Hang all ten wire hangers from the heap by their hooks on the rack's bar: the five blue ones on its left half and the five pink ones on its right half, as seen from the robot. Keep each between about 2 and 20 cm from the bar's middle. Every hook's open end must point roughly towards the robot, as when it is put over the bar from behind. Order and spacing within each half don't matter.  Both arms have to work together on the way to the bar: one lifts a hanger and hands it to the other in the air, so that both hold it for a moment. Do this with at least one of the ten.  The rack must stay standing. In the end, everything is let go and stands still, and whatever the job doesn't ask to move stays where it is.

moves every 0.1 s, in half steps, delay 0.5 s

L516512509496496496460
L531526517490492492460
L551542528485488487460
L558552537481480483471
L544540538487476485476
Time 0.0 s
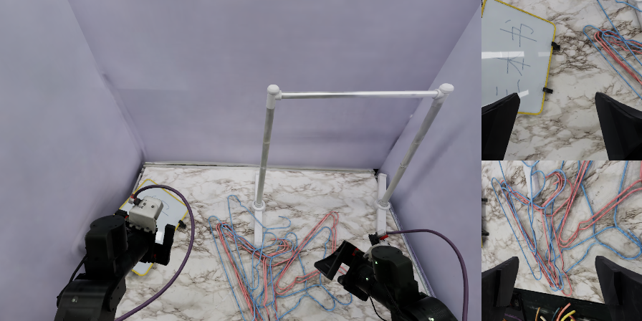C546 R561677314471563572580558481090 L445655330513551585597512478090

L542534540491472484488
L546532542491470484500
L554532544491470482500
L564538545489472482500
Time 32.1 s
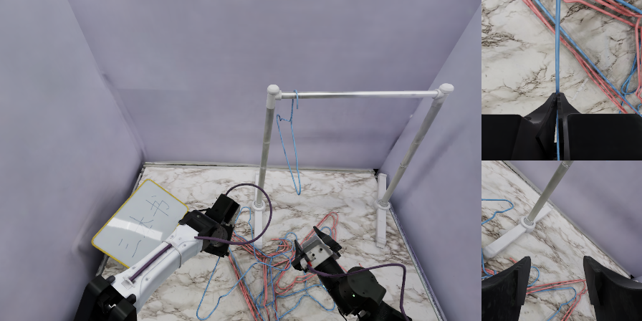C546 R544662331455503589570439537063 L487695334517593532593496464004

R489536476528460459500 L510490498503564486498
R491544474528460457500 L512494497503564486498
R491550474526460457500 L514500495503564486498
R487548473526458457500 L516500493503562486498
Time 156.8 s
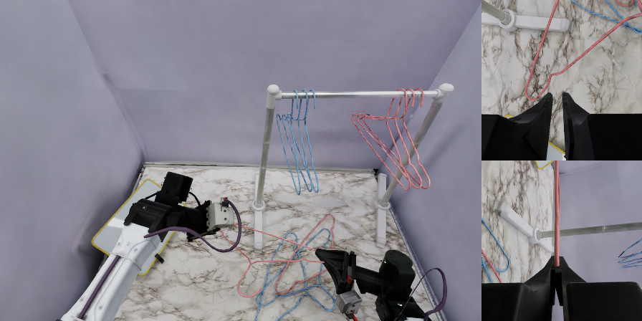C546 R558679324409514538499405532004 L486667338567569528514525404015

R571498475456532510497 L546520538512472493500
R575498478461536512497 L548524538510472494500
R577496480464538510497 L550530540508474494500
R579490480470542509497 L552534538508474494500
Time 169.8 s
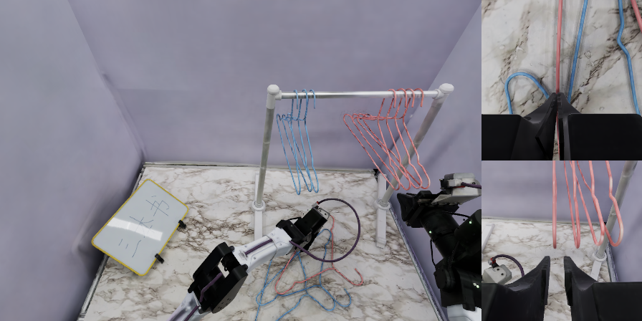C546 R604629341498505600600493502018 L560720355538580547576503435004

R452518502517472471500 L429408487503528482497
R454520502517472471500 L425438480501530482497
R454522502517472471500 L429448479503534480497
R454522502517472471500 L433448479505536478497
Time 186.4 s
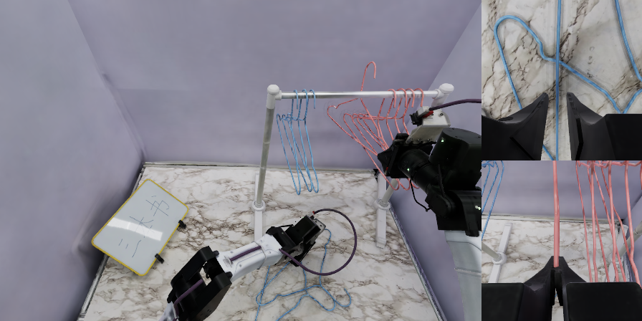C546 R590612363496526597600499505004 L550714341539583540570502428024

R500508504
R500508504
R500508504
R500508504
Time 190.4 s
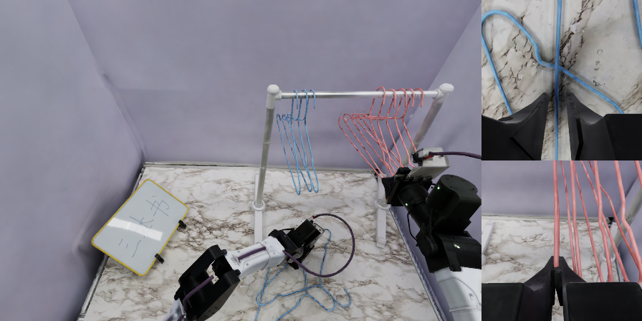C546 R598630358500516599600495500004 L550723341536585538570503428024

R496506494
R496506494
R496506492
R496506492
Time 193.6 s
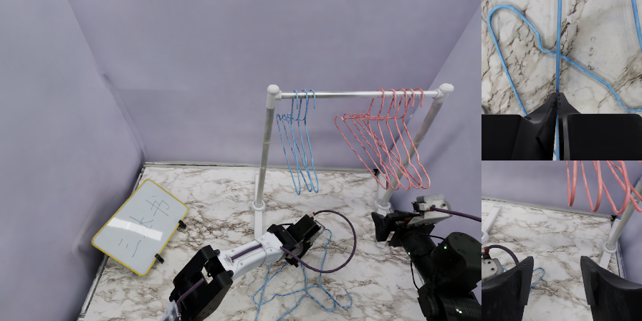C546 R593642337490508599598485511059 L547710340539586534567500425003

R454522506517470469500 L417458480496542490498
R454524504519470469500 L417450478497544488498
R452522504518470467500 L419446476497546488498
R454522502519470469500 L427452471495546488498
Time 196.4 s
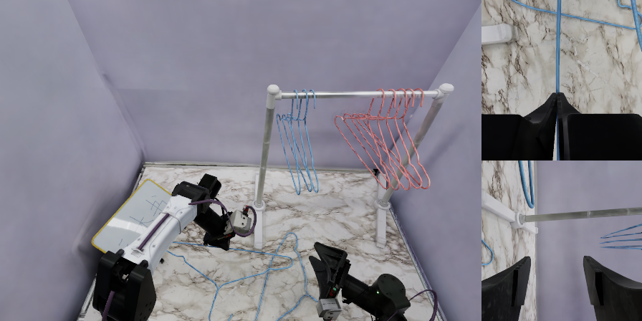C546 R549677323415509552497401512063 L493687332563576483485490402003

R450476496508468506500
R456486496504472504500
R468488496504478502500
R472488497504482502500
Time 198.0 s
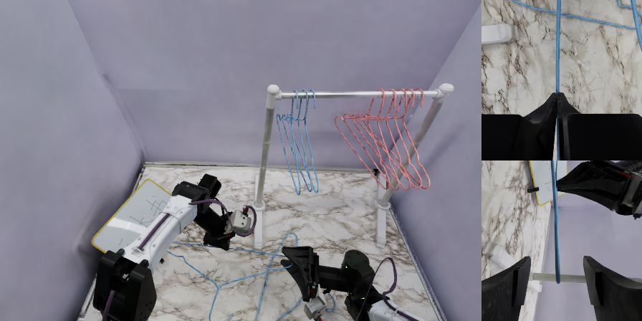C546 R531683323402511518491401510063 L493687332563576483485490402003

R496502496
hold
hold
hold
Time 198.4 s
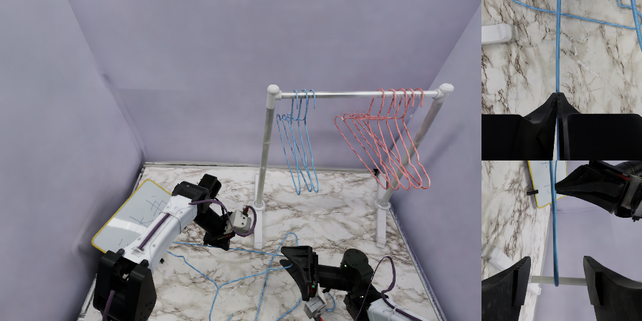C546 R530682323402511516491401510063 L493687332563576483485490402004

hold
R500500502500500500460
R500500502500500500460
R500500502500500500460
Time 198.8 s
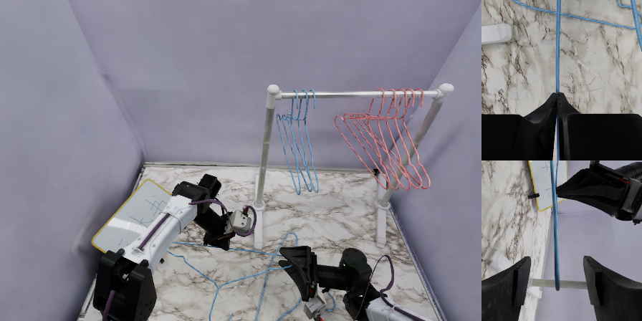C546 R529683322402511515491401510063 L493687332563576483485490402004

R502500500500500500475
R502500500500500500480
R502500500500500500494
hold
hold
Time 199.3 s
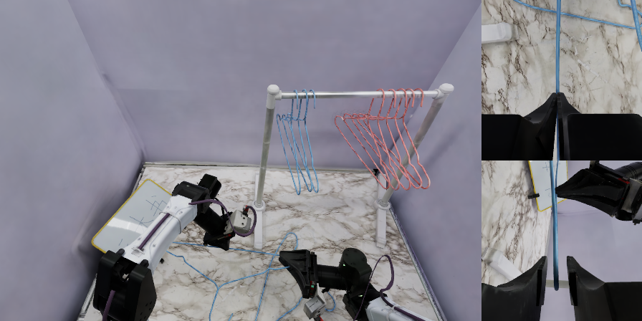C546 R529683323402511515491401511020 L493687332563576483485490402004

hold
hold
hold
L500500498498500500527
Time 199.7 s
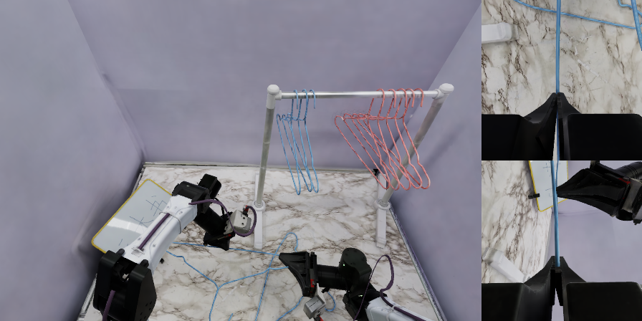C546 R529683323402511515491401511004 L493687332563576483485490402004

L500500498498500500527
L500500500500500500523
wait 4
L502482500506494500507
L502464502510490500507
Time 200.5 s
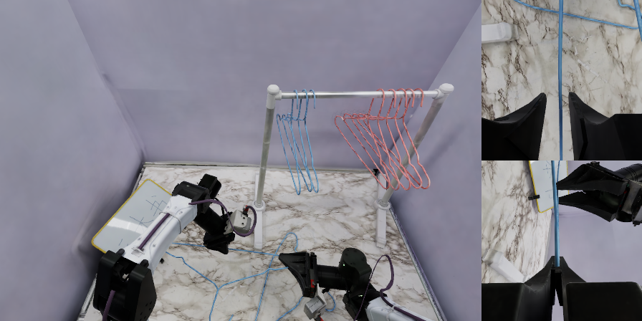C546 R529683322402511514491401511004 L493687332563576483485490402029

R518498499498502500497 L500448502516486499505
R538496494 L500432500522484497500
R562498489488506501497 L500426502526484497500
R575508480478506501497 L502428502526484497500
R573528471462508500497 L504438502524484499488
R567544467450508500497 L504444504524482499488
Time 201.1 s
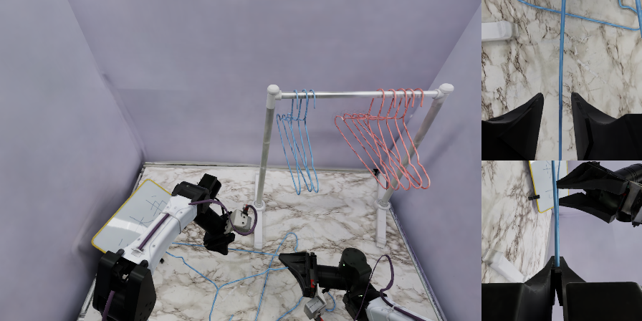C546 R529683322402511514491401510004 L493686333563577485489490401035

R554554465438508503497 L504448504524480499491
R550560466432510505497 L504452504524480499500
R544562466426512507497 L508460506520478497500
R540560466426514509497 L512468507518476497500
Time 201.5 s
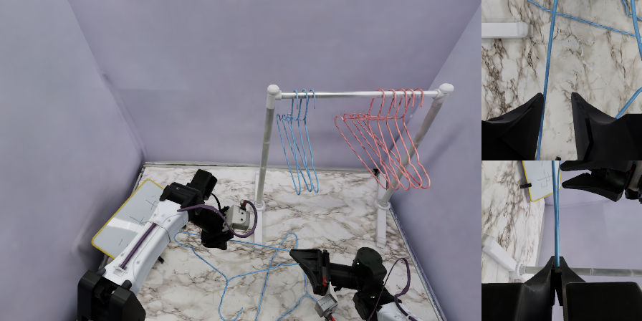C546 R540677323402509520493401510004 L493676333564576498497501400033

R545554470426518511497 L514476509516474495500
R549548474429520513497 L517480511514472495500
R557540477433526515497 L517480511514470493500
R561530481439528517497 L519482513514470493500
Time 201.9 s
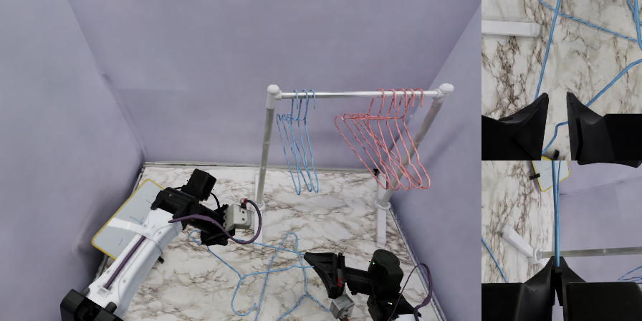C546 R549680321404512526496404529004 L493670332564576510505509401024

R567520483445530521497 L521484513514470491500
R571516485449530522497 L521486513514470491500
R575512486455532524497 L523488515514470491500
R575512486459534526497 L525488515512468491500
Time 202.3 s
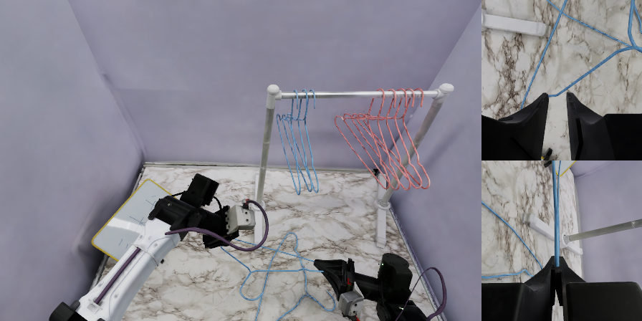C546 R557686319408516535505415553004 L495670332562576519517511402024

R573508485467534526497 L527490517512468489500
R571500487473534525497 L527492517512468489500
R543496488481522523497 L519488517512476489500
R544492494485524525497 L521486517512476489500
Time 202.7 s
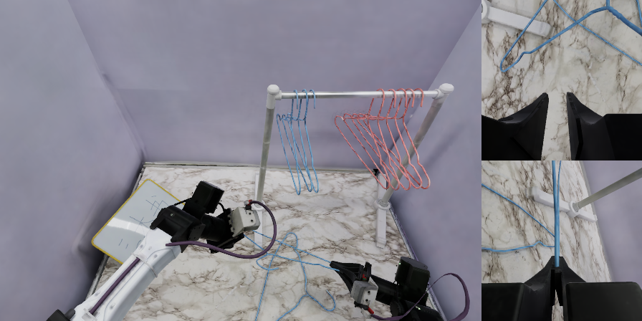C546 R571687320416520551522427565004 L497672331560576527529511405024

R550490498487528525497 L523486517512476489500
R546488500489524523497 L523486513512480491500
R552482508489530523497 L525490511510478492500
R555476513489532525497 L525492513510476490500
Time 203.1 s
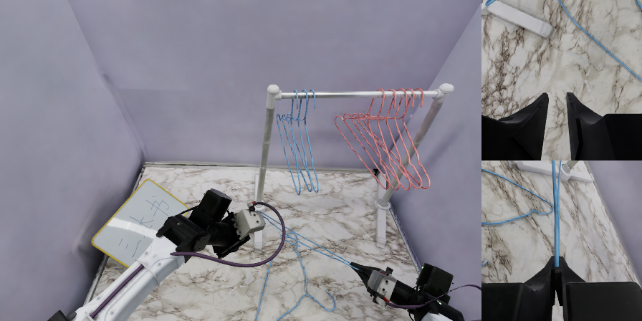C546 R586688320428523565541438567003 L500675330556576533540510409024

R565472519485542525497 L529500513510472490500
R569472523481546525497 L533504512508470490500
R557472529477548527497 L535504514508470490500
R550468534473550529497 L535504516507468488500
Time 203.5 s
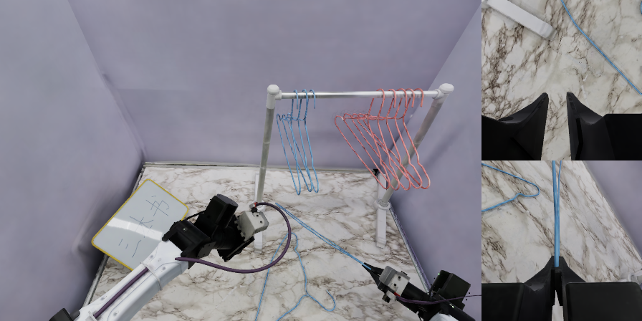C546 R593687320436522574553443563003 L502677330554576537548509413024

R534456540471552529497 L535512516506468490500
R516440547471550529497 L535520516504468490500
R498430550471548527497 L535518516504470490500
R490430549471548525497 L533514518506470490500
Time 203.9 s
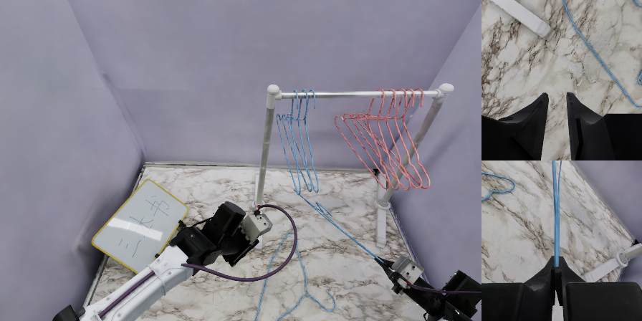C546 R602682323450522584568449553004 L505681329550576542557507418024

R490448539473544523497 L529506517508474492500
R486462533471542525497 L531504517508476492500
R481472531469540525497 L529506517508478492500
R472468533469536523497 L529510517506478492500
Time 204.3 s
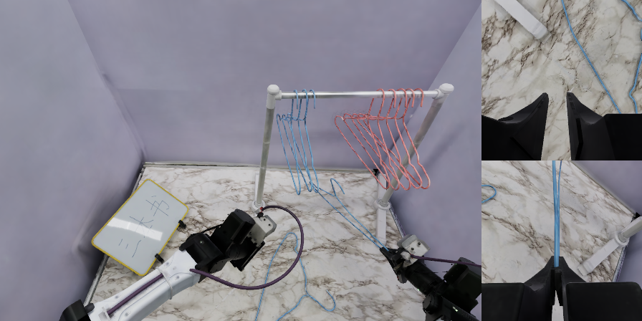C546 R603673330464528589581463545004 L509686328546576545567504425024

R466458536473534521497 L527512515506478492500
R468454536475534519497 L529512513506478492500
R470454533475534519497 L529512513506478492500
R485474523481530515497 L525504515506482492500
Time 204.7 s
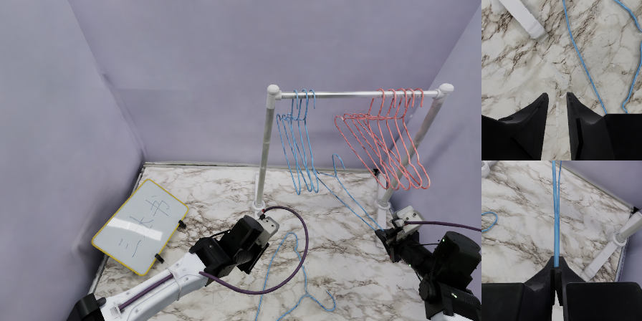C546 R596662337472533590589474537004 L512689328543576548574502432024

R485474525483530513497 L523506515506482494500
R481472527483528513497 L523506515506482494500
R470452539485528513497 L527510513506480494500
R477462531490522510497 L525504513508484494500
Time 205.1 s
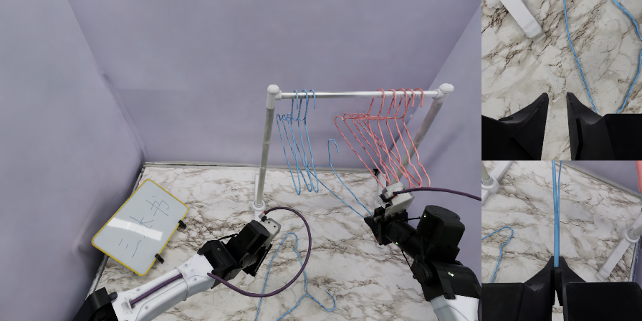C546 R587653343476540588593485532004 L514693327539577550579500438024

R481464529492524508497 L525504513508484494500
R483464531494526508497 L527504515508482494500
R474446545496528508497 L529510513508480494500
R480460537498522506497 L525506513508484494500
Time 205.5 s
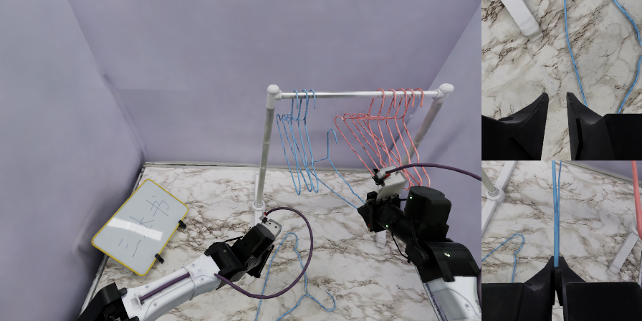C546 R580646348480545587596493526004 L516696327536579550583498444024

R488460539504522504497 L527504515508484494500
R496456540508524502497 L527504517508482492500
R488438553514524501497 L531512517508480494500
R490448545514520501497 L527506515508484494500
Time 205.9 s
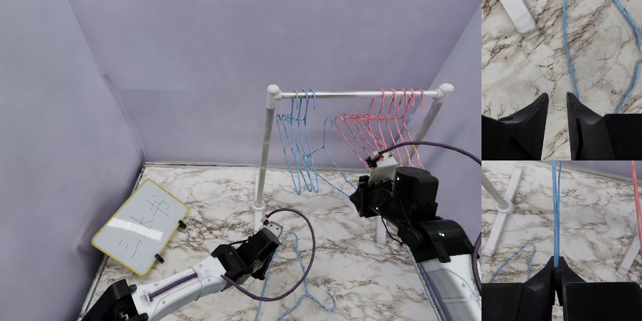C546 R574639353483546587598497520004 L518700326533580551586497449024

R494448536514518501497 L531506515508482494500
R500446532514518501497 L531504519508482494500
R498434534518516501497 L533508518508482494500
R493438524518512501497 L535510518508482496500
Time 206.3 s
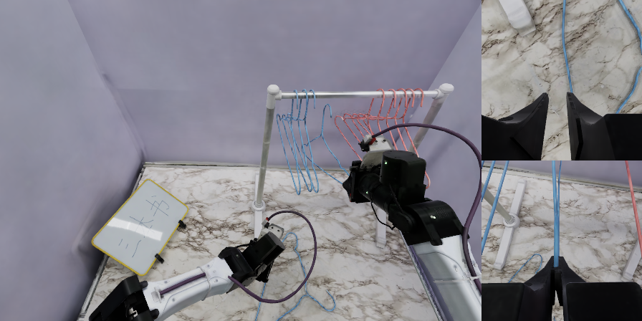C546 R570631359488543589599498514004 L520704325529581551589496455024

R497454514514510501497 L537502522510484494500
R498462508510510502497 L539496524512486491500
R500466508510510502497 L535492524512488491500
R500474508508510500497 L533486524512490491500
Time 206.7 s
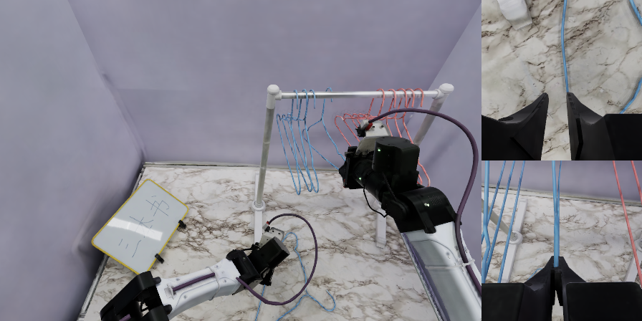C546 R567622364491537593599498510004 L520710324524583550592497461024

R500486504506510500497 L533484524512492493500
R500488502506508500497 L533484524514494493500
R500488498506508500497 L529486523512494495500
R500486496508508502497 L527490521512494497500
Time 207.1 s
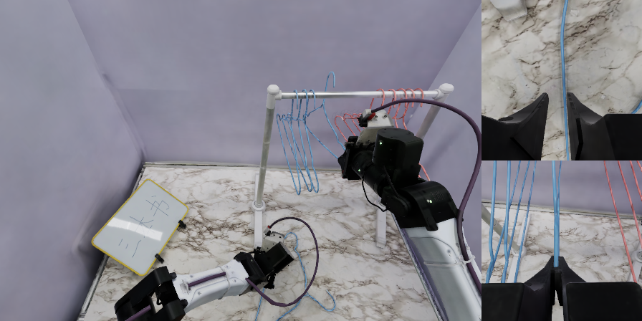C546 R565616365492531595600498509004 L522715324520585549594498466024

R500484494508508502497 L527488523512494495500
R504486496508508502497 L525482523514496495500
R508484496508508502497 L523478523514496495500
R512484497508510502497 L523474523514498493500
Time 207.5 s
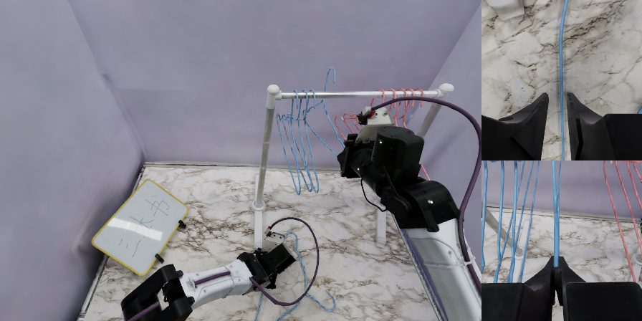C546 R564615364492530595600497509004 L523717324519585549595498468024

R512480497508510504497 L523474523514498493500
R510480498508508504497 L525474521514498493500
R510480498508508504497 L525474521514498493500
R508482498508506504497 L523476519512498493500
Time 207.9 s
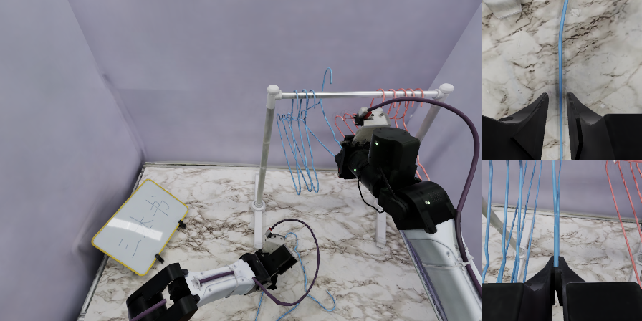C546 R563615364492530595600497509004 L523719324517586548595499469024

R506484498508504504497 L517482515510498496500
R504490500506502502497 L506492510
R500498504
R498504506
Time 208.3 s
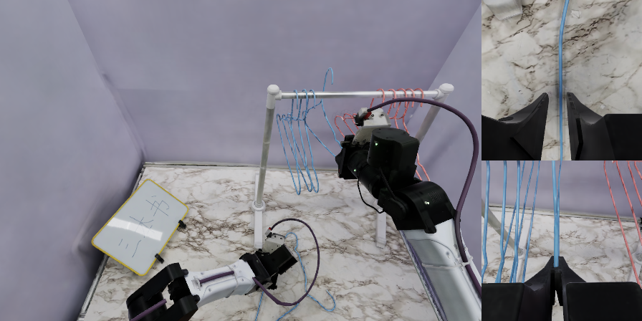C546 R563615364494530595600497508004 L524718325518585550595499469024

R496508504
R498508502
R498506502
R498506502
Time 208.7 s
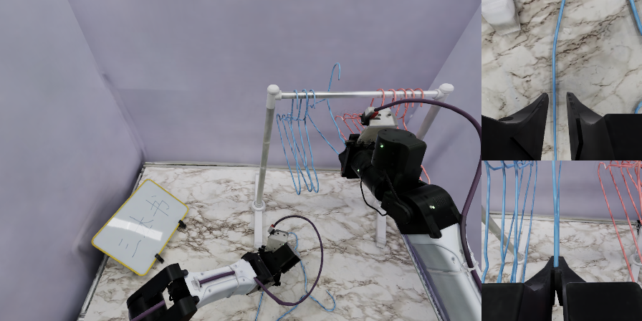C546 R564612363496525597600498505004 L526715327519582554595498470024

R498506502
R498506502
R498506502
R498506502
R498506502
R498506502
R498506502
R498506502
R498506502
R498506502
R492504492 L498510500498500502500
R483504483498500498497 L496520500496500504500
R475502473 L496530500494500506500
R474498465 L498534502494500506500
R480490463502502500497 L498528504496500506500
R486484463 L500524504496500504500
R498486468506504504497 L502516504
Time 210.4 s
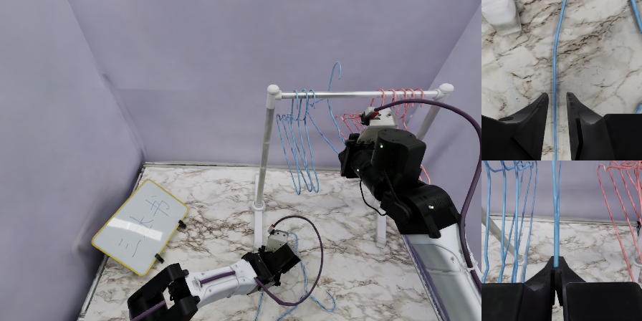C546 R563612363494526597600498506004 L526716327518582554595499470024

R509486472508506506497 L502514504498500502500
R517502475510508506497 L502510504
R517506477514508507497 L502508504
R511510481518508509497 L500504504
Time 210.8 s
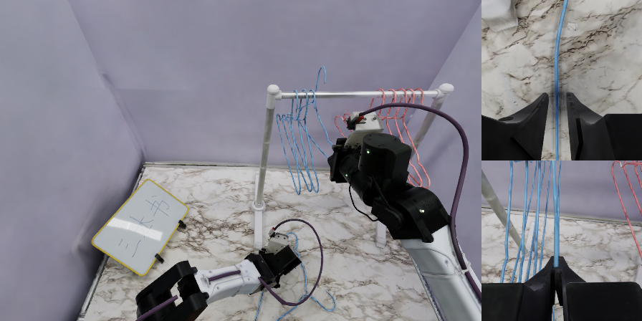C546 R555614360491527596599496510004 L525722327515584552595502470024

R509508486520506509497 L500504504
R508508494520506509497 L500504504
R508506500520506507497 L500504504
R508502500518506505497 L500504504
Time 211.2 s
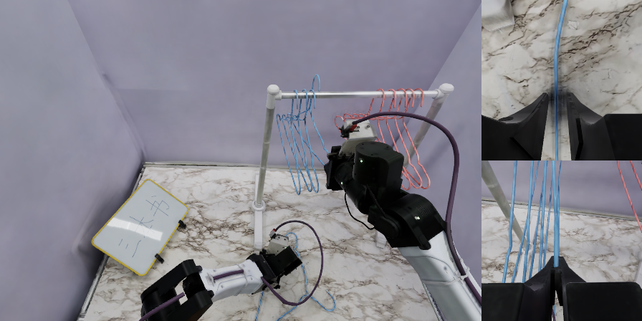C546 R555619357491529595599495510004 L525724327513585551595503470024

R508494500516506505497 L500504504
R510492498512504503497 L500504502
R512492495510504502497
R514496493508504500497
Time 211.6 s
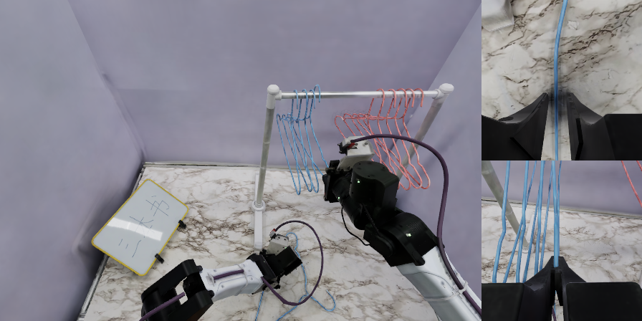C546 R555626355491524597599496510004 L525724327513585551595503470024

R514500493506504498497 L498504498
R514502493504504498497 L496502498
R514506493504504498497 L496504498
R514504493 L496504498
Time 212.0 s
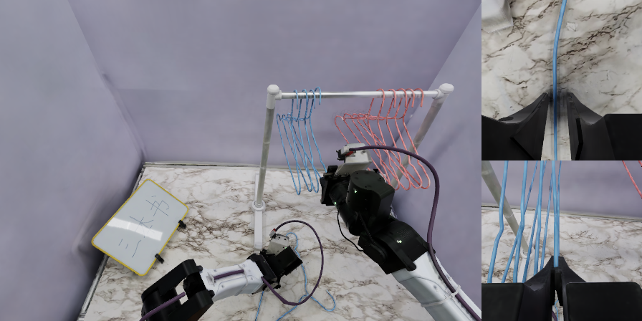C546 R554629356491520598600498509004 L526724327514585551595502470024

R514502491 L496504498
R514500493 L496504498
R514498493 L496504498
R514498491 L496504498
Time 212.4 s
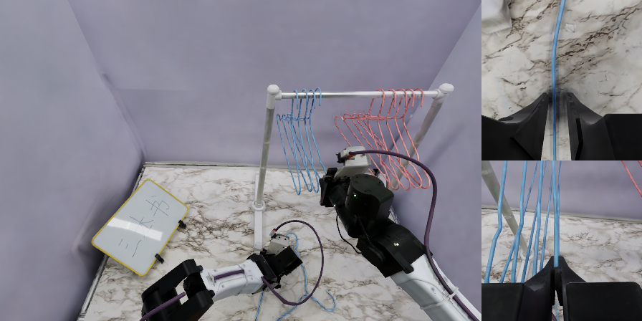C546 R554630357491518598600498509004 L526724327514585551595502470024

R514498491 L496504498
R512498491 L496502498
R512498493 L496502498
R508496496 L496502498
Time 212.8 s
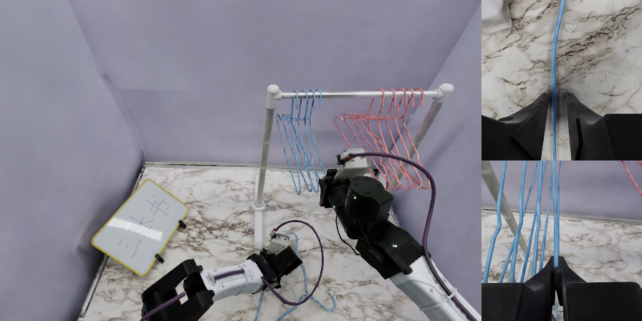C546 R554630357491517598600498509004 L526724327514585551595502470024

R504496498 L496502498
L496502498
L496502498
L496502498
L496502498
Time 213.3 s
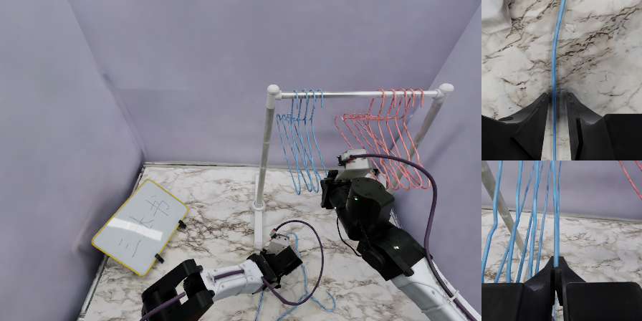C546 R555631356492517598600496508004 L526724327514585551595502470024

R500498500500500500515 L496502498498502502476
R500496500500500500515 L498502498498502502476
R500496500500500500514 L494502498498500504486
L492502500
L492502500
R500496500 L492502500
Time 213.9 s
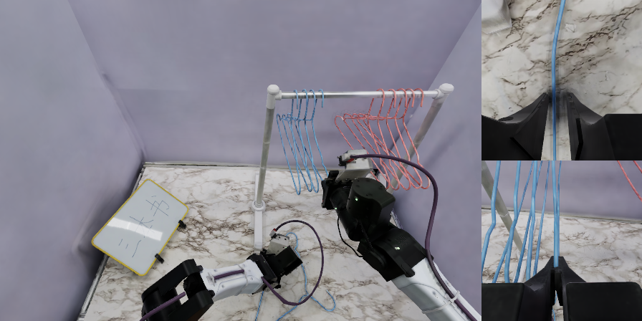C546 R556631356493517598600496508004 L527724327515585551595501469015

R500496500 L494502500
R499496476 L494502500
R500498452 L492502500
R505502426 L494490500
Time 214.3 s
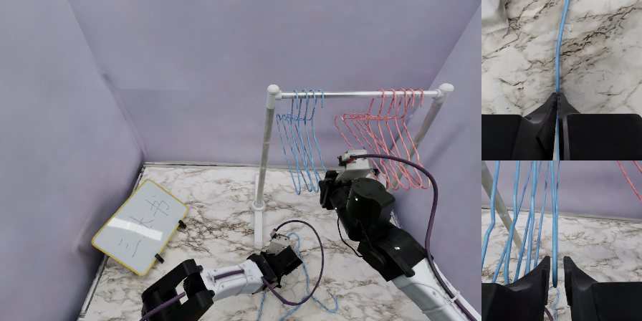C546 R556631356493518598600496508018 L527724327516585551595501469003

R506514410 L494480502
R508530422 L496474500
R501566446501494486500 L496448504500504500498
R494598468509486476500 L498422506502506496498
